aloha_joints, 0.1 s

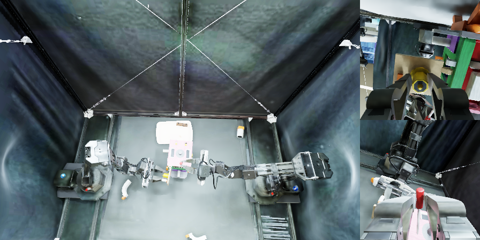R joints 1 -16 40 59 -16 -79, 44 -14 281, 22 94 -27, 91 -10 40, 11. L joints 15 22 64 23 -87 -10, 20 69 112, -14 -99 0, 98 -14 -15, 21. Camera -212 12 1254, 44 -1 -90, 2 -100 2
[0.263, 0.382, 1.111, 0.397, -1.525, -0.170, 0.33, 0.014, -0.279, 0.698, 1.037, -0.287, -1.372, 0.17]

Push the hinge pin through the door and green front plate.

[0.263, 0.381, 1.111, 0.397, -1.525, -0.170, 0.00, 0.131, -0.164, 0.608, 1.254, -0.573, -1.346, 0.00]
